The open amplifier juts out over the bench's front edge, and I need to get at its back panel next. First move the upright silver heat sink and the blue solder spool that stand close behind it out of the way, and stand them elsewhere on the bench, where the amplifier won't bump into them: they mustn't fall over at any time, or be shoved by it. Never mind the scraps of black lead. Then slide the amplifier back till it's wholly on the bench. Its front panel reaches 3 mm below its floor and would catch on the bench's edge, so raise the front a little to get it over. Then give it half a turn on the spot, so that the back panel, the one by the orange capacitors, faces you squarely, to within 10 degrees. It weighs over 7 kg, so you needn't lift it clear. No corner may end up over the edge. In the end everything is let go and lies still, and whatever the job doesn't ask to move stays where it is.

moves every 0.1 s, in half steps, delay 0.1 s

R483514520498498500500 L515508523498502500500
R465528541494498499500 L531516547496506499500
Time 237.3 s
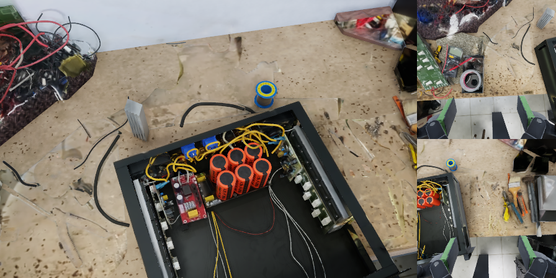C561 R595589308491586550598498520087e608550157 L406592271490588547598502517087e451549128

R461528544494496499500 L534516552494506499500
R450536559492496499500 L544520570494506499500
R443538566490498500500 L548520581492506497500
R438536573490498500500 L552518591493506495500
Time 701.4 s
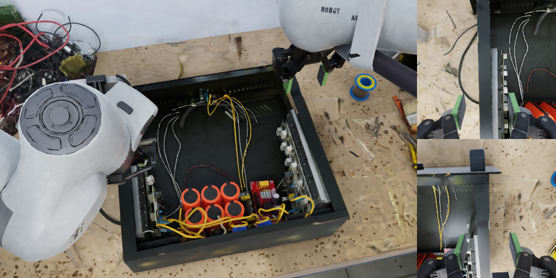C561 R547649367505600495598496520064e587540267 L460648324493594533598501520063e440526208

R590404470497498508500 L418400432497496495500
R607410464497496508500 L406410418497498495500
R614416457495496507500 L400414413495498495500
R600428455497496508500 L416424418495498493500
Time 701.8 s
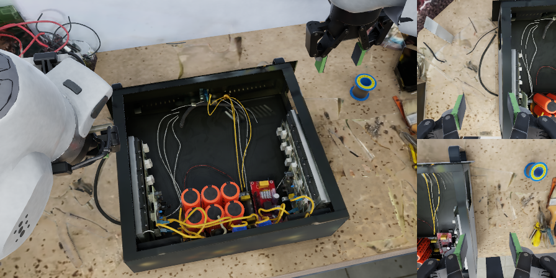C561 R560633366506600495598495519064e591534259 L447633319491594533598502521063e436523193

R584438459497496508500 L431432426497498493500
R548466467497496508500 L464460446497498491500
R519488473497496508500 L490484460497500491500
R499506480497496508500 L508502473497500491500
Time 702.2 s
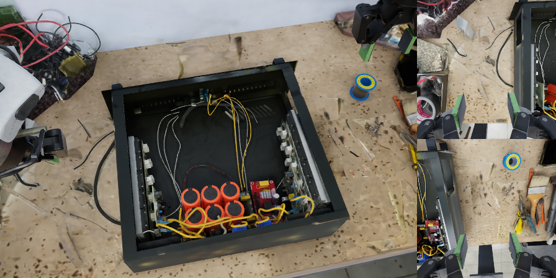C561 R573622363506600495598495519064e594530252 L435622311491594533598502522063e433523179

R493512483497494508500 L513510482495500493500
R492512487497494508500 L514508486495500493500
R492510489497494508500 L514506488497500493500
R495506491499496506500 L512504490497500493500
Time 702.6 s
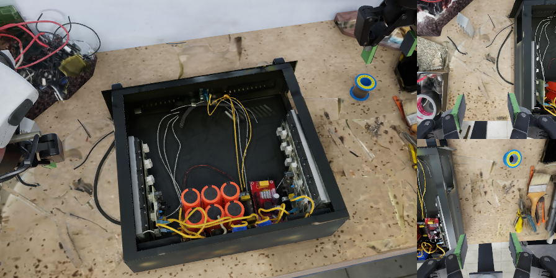C561 R573622361505600493598497520064e594530251 L435622310492594532598501522063e432523177

R499502496 L509502491
L507500493
L505498497
L503496496
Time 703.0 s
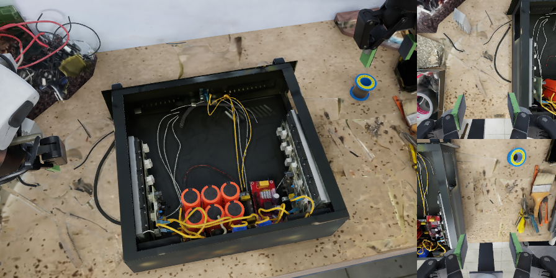C561 R573623360503600493598499521064e594530251 L436623309494595531598499522063e432523177

L500496498
hold
hold
hold
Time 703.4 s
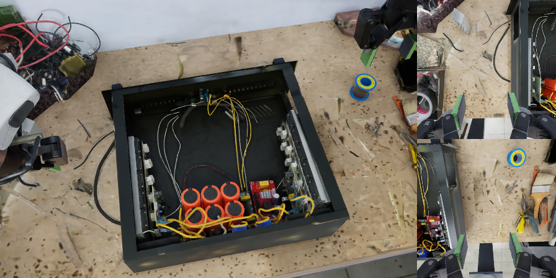C561 R573623360503600493598499521064e594529250 L436623308494595531598499522063e432523176

hold
hold
hold
hold
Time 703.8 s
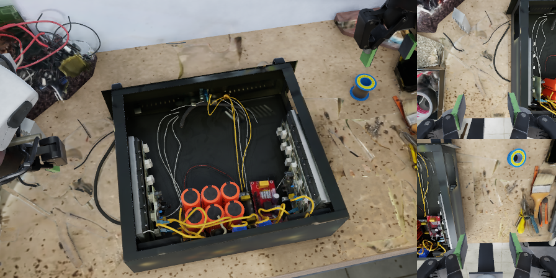C561 R573623360503600493598499521064e594529250 L436623308494595531598499522063e432523176

hold
hold
hold
hold
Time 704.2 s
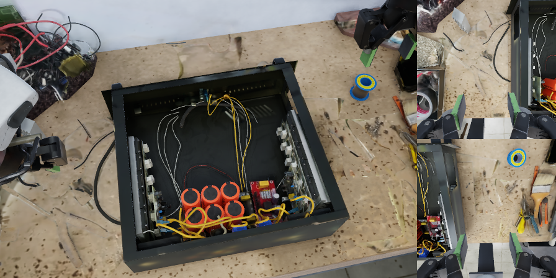C561 R573623360503600493598499522064e594529250 L436623308494595531598499522063e432523176

hold
hold
hold
hold
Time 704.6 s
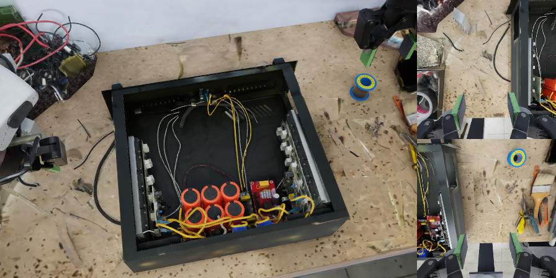C561 R573623360503600493598499522064e594529250 L436623308494595531598499522063e432523176

hold
hold
hold
hold
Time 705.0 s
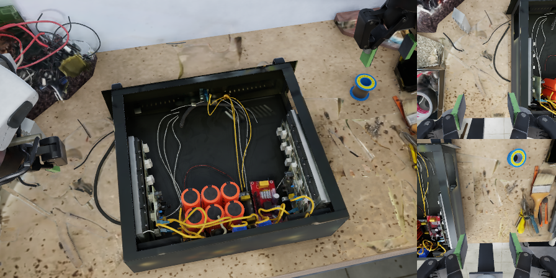C561 R573623360503600493598499522064e594529250 L436623308494595531598499522063e432523176

done
